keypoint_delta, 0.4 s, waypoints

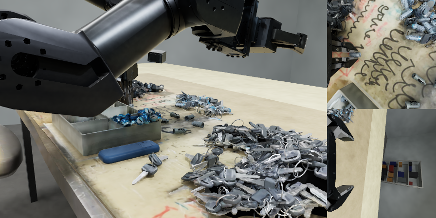R 247 32 641, 73 28 62, 65 -3 -76, 107. L -114 208 885, 3 100 8, -31 9 -95, 12. Camera 226, 0 25 97, 100 -1 0

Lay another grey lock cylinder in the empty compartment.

L499483500504498510497500487
